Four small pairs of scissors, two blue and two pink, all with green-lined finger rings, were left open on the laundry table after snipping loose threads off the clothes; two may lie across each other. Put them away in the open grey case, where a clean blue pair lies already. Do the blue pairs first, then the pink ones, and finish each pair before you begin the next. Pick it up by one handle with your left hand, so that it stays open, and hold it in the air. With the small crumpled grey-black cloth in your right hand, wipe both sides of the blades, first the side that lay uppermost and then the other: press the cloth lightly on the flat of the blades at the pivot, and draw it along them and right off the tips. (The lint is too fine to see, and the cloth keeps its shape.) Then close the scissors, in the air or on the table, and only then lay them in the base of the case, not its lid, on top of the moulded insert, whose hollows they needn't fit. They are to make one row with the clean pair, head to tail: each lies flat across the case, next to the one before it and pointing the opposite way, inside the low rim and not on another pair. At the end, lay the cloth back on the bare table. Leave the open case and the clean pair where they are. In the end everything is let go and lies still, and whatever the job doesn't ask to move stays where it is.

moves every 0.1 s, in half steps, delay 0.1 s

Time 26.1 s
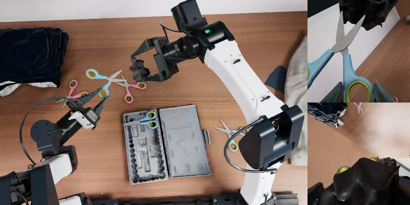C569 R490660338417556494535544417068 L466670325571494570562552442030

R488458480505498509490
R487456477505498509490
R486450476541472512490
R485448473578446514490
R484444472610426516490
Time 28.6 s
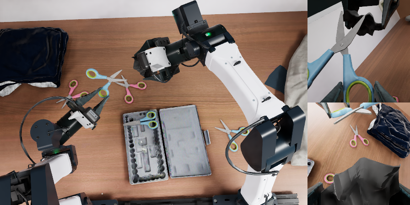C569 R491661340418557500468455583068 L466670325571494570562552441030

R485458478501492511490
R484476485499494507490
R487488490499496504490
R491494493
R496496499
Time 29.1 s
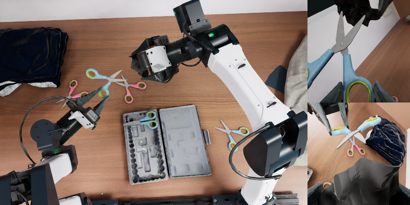C569 R489656337415553497467452581068 L466670325571494570562552441030

hold
hold
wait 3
R514514511501506493490
R528524522501510488490
R542534531505514484490
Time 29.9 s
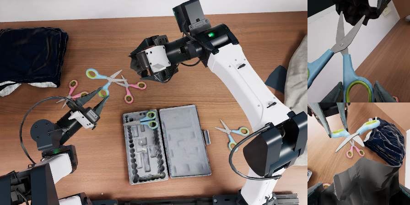C569 R489655337415553497467452581068 L466670325571494570562552441030

R550540537506516482490
R536548536506518479490
R517554526507518478490
R484556513505516478490
R460556499499514482490
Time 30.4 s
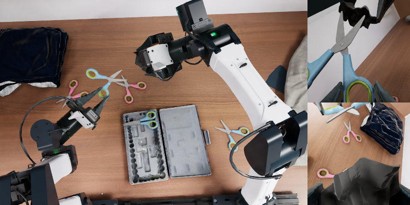C569 R492659342420559507470450581068 L466670325571494570562552441030

R442552487496510486490
R444556487491510488490
R467556497491510488490
R474558497489510489490
R477560497489510489490
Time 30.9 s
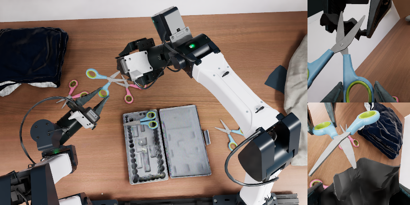C569 R480660339421561511470447579068 L466670325571494570562552441030

R474562495489508489490
R478564495489508489490
R482552481489504489490
R480540464487502490490 L504500498
R482536465488500493490
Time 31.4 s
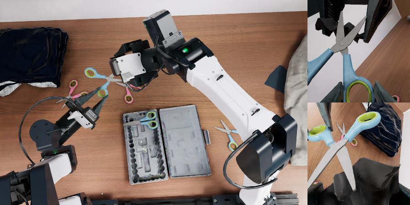C569 R476661339423563515473447580068 L465670325570494571563552442030

R483530466488498496490 L504500498
R484522469488496499490 L505500497
R485518470490494500490 L505500497
R485518470490494500490 L507502495
R485516470492494501490 L505502497
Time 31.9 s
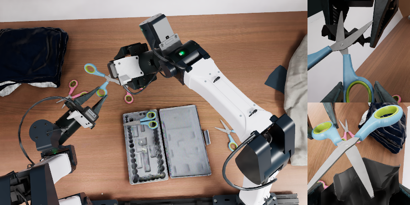C569 R476663338426565516473449582068 L464670326570494571563552443030

R487512474492494501490 L505502497
R489502481495494503490 L505502497
R491494488498496503490 L504500498
R500494500
R500494500
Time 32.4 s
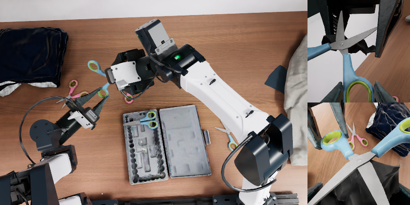C569 R474666334426566512471453584068 L465670325571494570562552441030

R500494500
R500496500
R500496500
R500496500
R500496500
R500496500
R500496500
R502496501
R502496501
R502496501
R502496501
R502496501
hold
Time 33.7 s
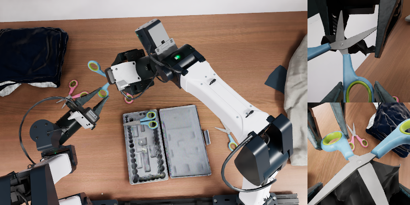C569 R474666334426566511470453583068 L466670325571494570562553441030

hold
R506494499
R511490499
R517486498
R522480497
R530474498 L496502502
R537470499 L495502503
R542464498505502504490 L493502505
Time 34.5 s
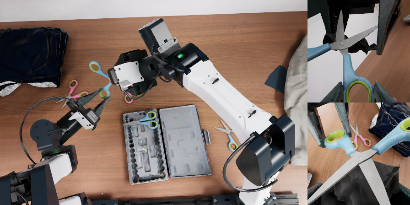C569 R477665333426567509470455584068 L466670324573494568560553440030

R545464498505502504490 L493502505
R548468494 L495502503
R547474492 L495502503
R549476490 L495502503
R547478492 L496502502
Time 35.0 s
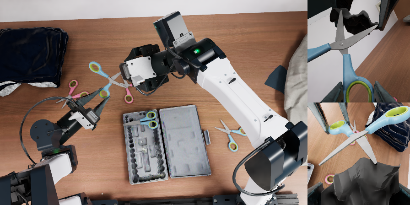C569 R485658333425565510471454584068 L466670325572494570561553441030

R550480498
R558502517502508491490 L505502494
R571502533501512488490 L506502492
R577482535504514488490 L506502492499506502490
R560480537509514489490 L506502492
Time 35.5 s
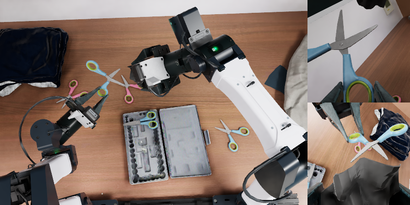C569 R492651328422562503468455584068 L465670326570494572563552442030

R541494535510512490490 L505498494
R529514531507512488490 L505494494503504502490
R528524532506514487490 L504494495
R528524535504516485490 L502494497
R528526535503516487490 L501494498
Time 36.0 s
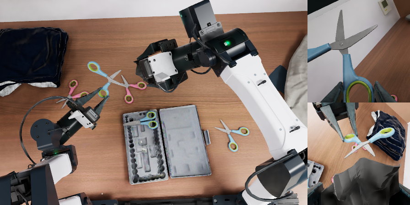C569 R494647328420560504468452582068 L466671325571495570562551441030

R526524531503516487490 L500496500
R519524525503512487490
R512520517503508490490
R509516512501506493490
R504514508
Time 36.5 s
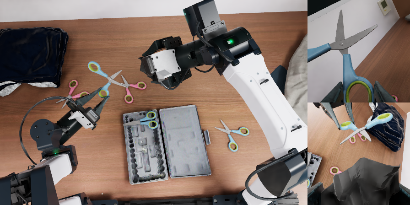C569 R497648332424564510470452582068 L466670325571495570562552441030

R502512504
R499510502
R500508500
R498508499
R498508499
R498508499
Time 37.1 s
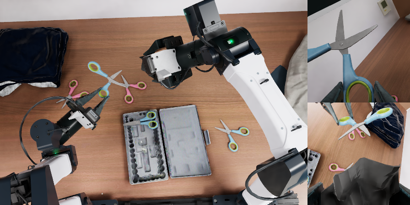C569 R498649332425565511470451582068 L466670325571495570562552441030

R498506499
hold
hold
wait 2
R495510516
R491520534
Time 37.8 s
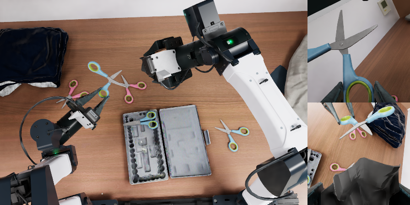C569 R498650333425565511470452583068 L466670325571495570562552441030

R490528548
R489520555
R488506554509498502490
R485500552510498503490
R473502537510498503490
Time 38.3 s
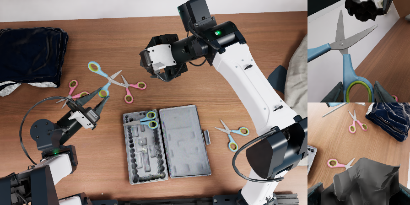C569 R496659341426567509471457585068 L466670325571495570562552441030

R463510524509498502490
R448514505507498501490
R435522489
R425536472
R430546465495500493490
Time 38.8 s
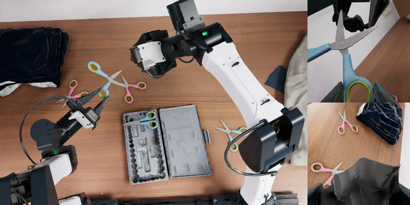C569 R488661345424564513472450582068 L466670325571495570562552441030

R454536474495502493490
R462526477497502495490
R466520478
R463516476
R469512475
